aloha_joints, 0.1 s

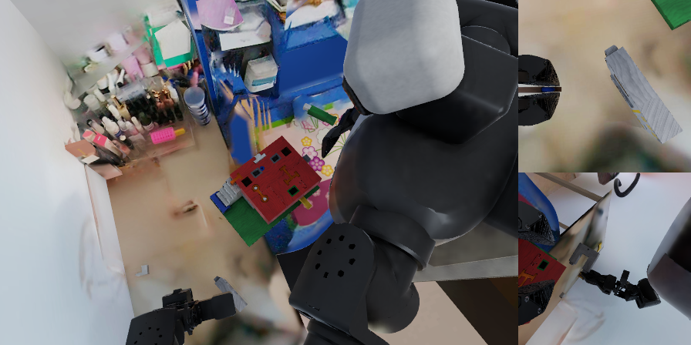R joints 3 -71 61 -101 18 -54 -9, 114 -85 169, 11 99 -12, 87 -4 49, 46. L joints -47 95 -88 -113 -32 -15 -37, 259 411 62, 10 -12 -99, -67 72 -15, 6. Camera 111 304 1000, 17 -30 -94, -86 -51 0
[-0.826, 1.655, -1.542, -1.968, -0.561, -0.260, -0.641, 0.07, 0.051, -1.245, 1.065, -1.771, 0.322, -0.947, -0.154, 0.50]

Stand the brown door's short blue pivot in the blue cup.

[-0.856, 1.558, -1.508, -1.924, -0.516, -0.369, -0.662, 0.00, 0.044, -1.506, 1.001, -2.152, 0.247, -0.661, -0.020, 0.52]
